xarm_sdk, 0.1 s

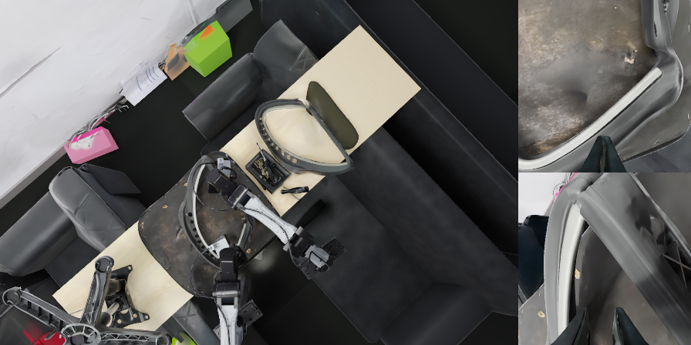R 547 -51 161, 53 31 -79, -46 -68 -57, 17. L 283 28 185, 36 -28 -89, -14 -96 24, 0. Camera 373 -160 1466, 6 -5 -100, -60 -80 0
right.set_servo_cartesian([547.4, -51.2, 160.8, -144.0, -12.6, -43.3])
right.set_gripper_position(147)
left.set_servo_cartesian([282.9, 28.2, 184.6, 164.6, -22.7, -2.1])
left.set_gripper_position(0)

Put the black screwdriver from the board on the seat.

right.set_servo_cartesian([528.7, -66.8, 199.6, -142.4, -19.5, -33.8])
right.set_gripper_position(435)
left.set_servo_cartesian([266.6, 70.2, 213.3, 166.3, -29.0, -8.5])
